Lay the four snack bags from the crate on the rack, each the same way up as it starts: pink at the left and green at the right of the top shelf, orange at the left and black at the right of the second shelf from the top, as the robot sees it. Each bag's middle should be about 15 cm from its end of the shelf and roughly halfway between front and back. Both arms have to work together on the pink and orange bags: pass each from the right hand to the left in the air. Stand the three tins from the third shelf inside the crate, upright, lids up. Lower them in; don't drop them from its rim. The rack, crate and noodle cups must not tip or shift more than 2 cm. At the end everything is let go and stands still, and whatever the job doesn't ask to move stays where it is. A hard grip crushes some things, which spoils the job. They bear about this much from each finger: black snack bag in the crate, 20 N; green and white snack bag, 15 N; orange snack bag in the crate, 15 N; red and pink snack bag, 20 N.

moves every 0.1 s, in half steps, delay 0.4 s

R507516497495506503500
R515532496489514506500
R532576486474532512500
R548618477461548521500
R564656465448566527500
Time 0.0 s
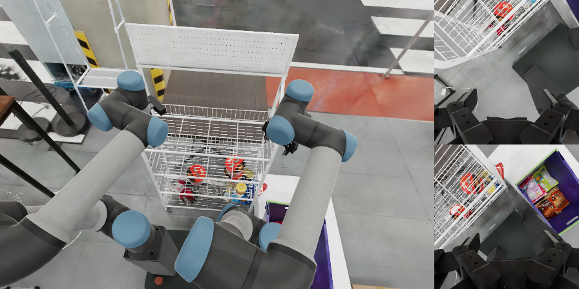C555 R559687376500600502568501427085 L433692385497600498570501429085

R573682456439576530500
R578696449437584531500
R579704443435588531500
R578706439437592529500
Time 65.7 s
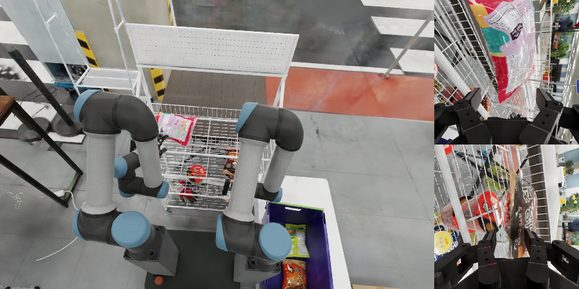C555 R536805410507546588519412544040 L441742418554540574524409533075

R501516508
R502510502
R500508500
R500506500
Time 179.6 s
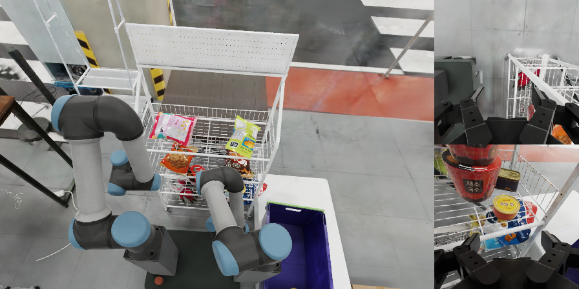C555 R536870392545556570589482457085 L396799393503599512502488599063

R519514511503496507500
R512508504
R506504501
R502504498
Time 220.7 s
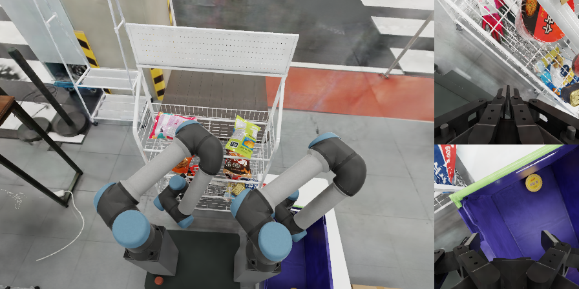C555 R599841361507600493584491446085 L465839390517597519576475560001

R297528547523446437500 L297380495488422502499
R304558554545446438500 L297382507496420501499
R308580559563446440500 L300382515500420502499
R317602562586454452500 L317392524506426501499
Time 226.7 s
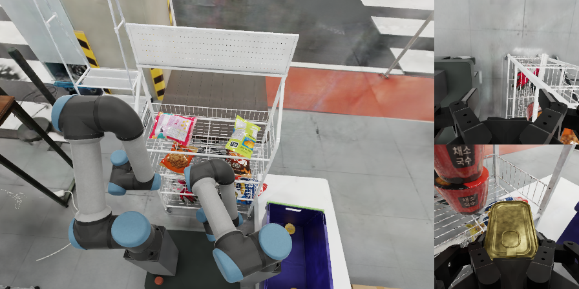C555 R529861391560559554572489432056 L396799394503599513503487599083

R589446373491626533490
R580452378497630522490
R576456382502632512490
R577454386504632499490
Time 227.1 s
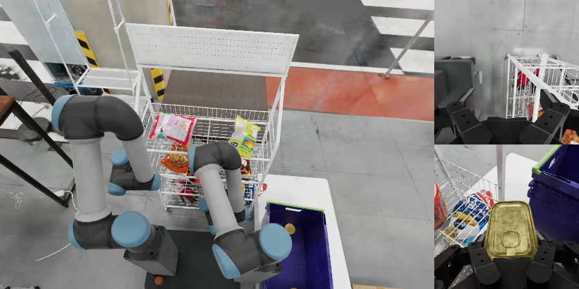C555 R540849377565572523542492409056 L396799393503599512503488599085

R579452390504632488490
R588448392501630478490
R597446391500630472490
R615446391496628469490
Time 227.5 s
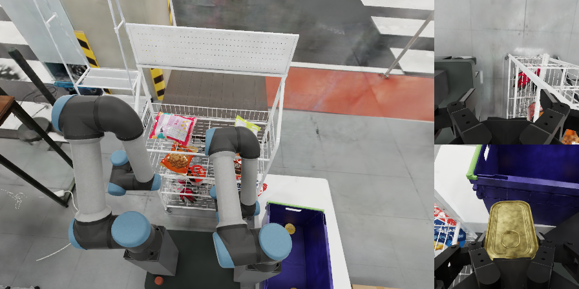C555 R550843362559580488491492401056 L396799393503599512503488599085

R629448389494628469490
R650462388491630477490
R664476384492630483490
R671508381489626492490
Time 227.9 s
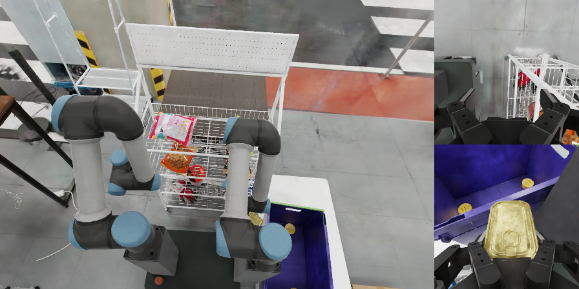C555 R561837349549576458440495420056 L396799393503599512503488599085

R673536380488622500490
R657578381489610508490
R640612383488602514490
R611648389491590519490
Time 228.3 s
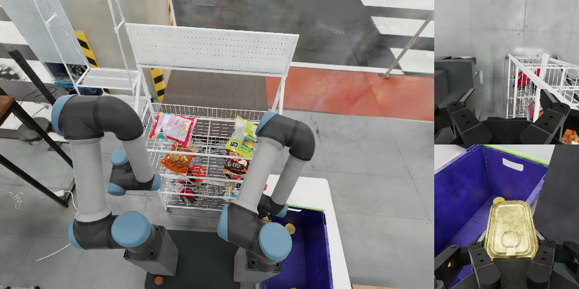C555 R578832337528571435407502463056 L396799393503599512503488599085

R584672393493580521490
R559692399495570520490
R538704404495562520490
R521712410496554516490
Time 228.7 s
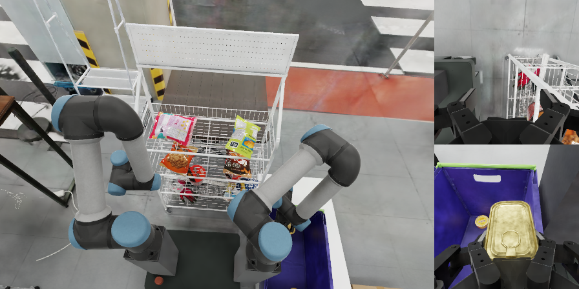C555 R598839323492567426400499509056 L396799393503599512503488599085

R510716415494550513490
R504718416491542509490
R502720417487538504490
R504716418480530497490
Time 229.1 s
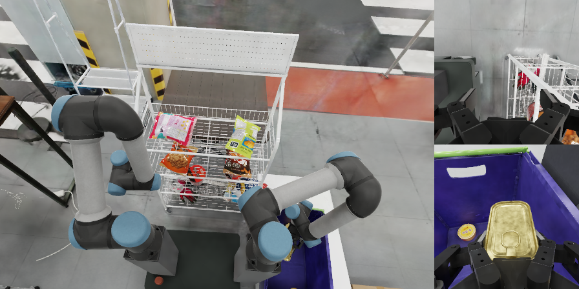C555 R607861311465564431408492539056 L396799393503599512503488599085

R506710420475524492490
R503690436477516493490
R501670454480510495490
R498640471486504496490
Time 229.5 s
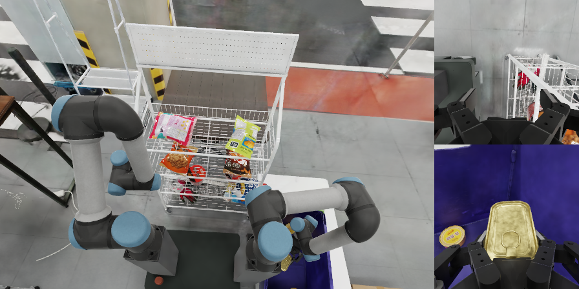C555 R609886301450560437418490556056 L396799393503599512503488599085

R494618483492502499490
R493592491
R493572495
R492548497
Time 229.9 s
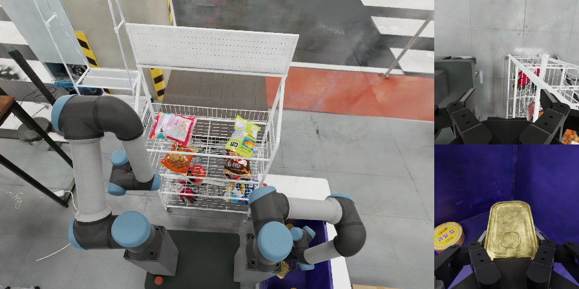C555 R611910293447556436422498563056 L396799393503599512503488599085

R492530499
R492518499
R492510499
R492506499
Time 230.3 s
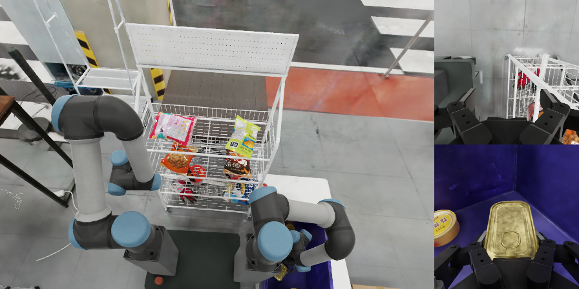C555 R611921292447555435423500563056 L396799393503599512503488599085

R492506499
R494504499
R496502499
hold
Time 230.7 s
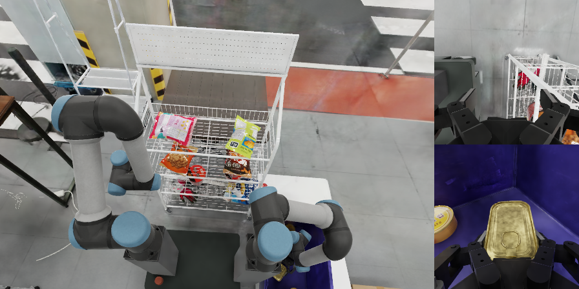C555 R611924292447555435423500563056 L396799393503599512503488599085

hold
hold
hold
R502500500500500500529
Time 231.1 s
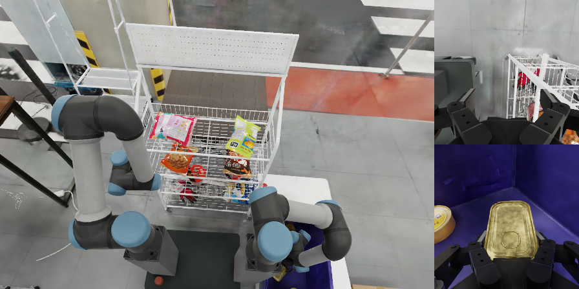C555 R610924292447554435423500563056 L396799393503599512503488599085

R502500500500500500529
R502500500500500500529
R502500500500500500529
R500500500500500500525
R500500500500500500509
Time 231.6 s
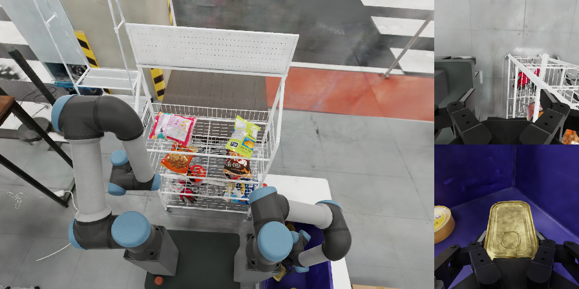C555 R610924292447554435423500563056 L396799393503599512503488599085

hold
hold
hold
hold
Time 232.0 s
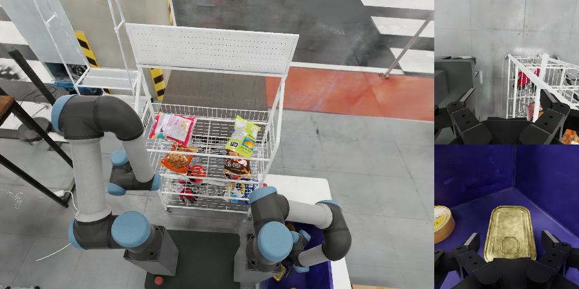C555 R610924292447554435423500563085 L396799393503599512503488599085

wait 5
R504486503
R507470507
R514436514
R519406521
R515384533506498501500
R510372542514496504500
R502360559526496500500
R496350570537496495500
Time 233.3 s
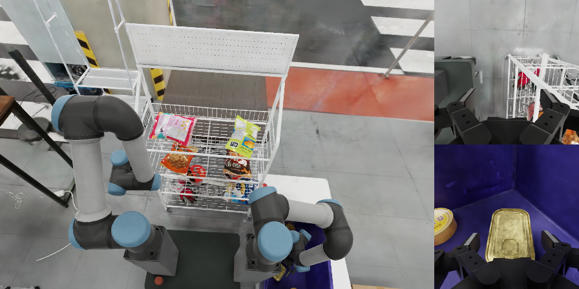C555 R610921293447554435423500563085 L396799393503599512503488599085

R508334572543502484500
R520320572544506472500
R535308566546510464500
R546302559547512456500
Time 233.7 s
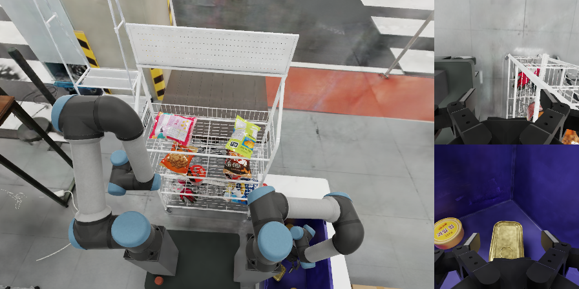C555 R612909296447556436422497563085 L396799393503599512503488599085

R554298556547510452500
R559296553550510451500
R559298553550506451500
R559300551548502450500
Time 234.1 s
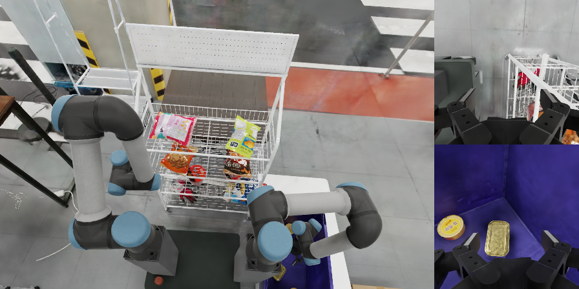C555 R613889305451570448422492562085 L396799393503599512503488599085

R552318546543500454500
R547336541537498457500
R536372531529498466500
R527402524522498475500
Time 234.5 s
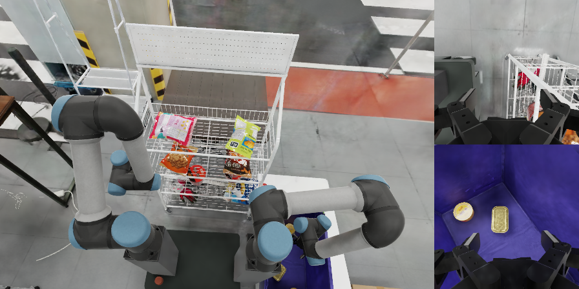C555 R619866311464587465424495565085 L396799393503599512503488599085

R516436514514498484500
R509462507508498489500
R506480503505498495500
R504490501
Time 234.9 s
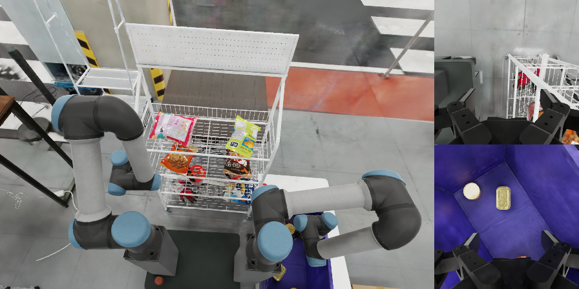C555 R626843317483597482423498564085 L396799393503599512503488599085

R502494500
R502496500
hold
hold
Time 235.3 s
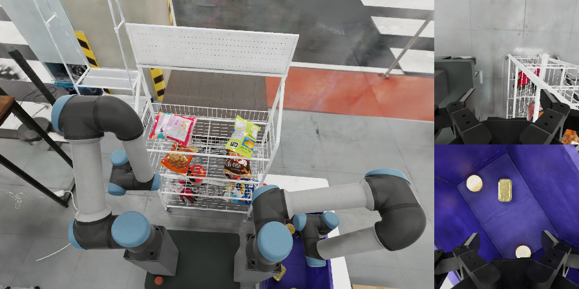C555 R627838319488598486422500563085 L396799393503599512503488599085

hold
hold
hold
hold
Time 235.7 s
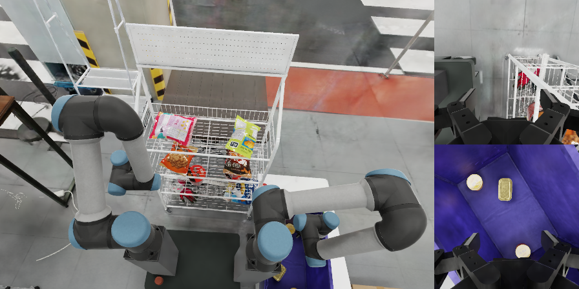C555 R628837319489599487422500563085 L396799393503599512503488599085

hold
hold
hold
hold
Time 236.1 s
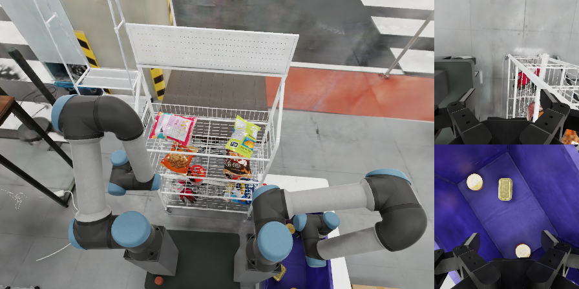C555 R628837319489599487422500563085 L396799393503599512503488599085

hold
hold
hold
hold
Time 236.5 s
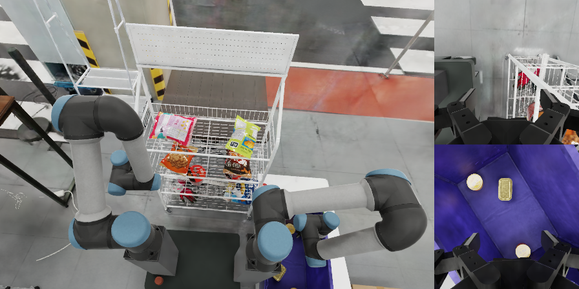C555 R628837319489599487422500563085 L396799393503599512503488599085

hold
hold
hold
hold
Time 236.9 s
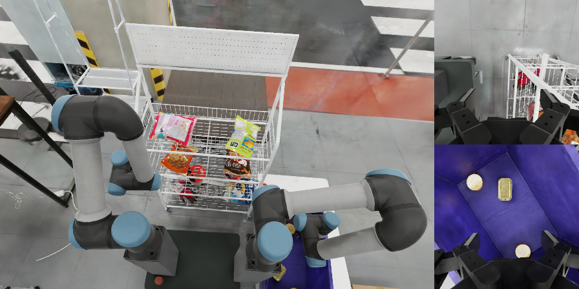C555 R628837319489599487422500563085 L396799393503599512503488599085

done
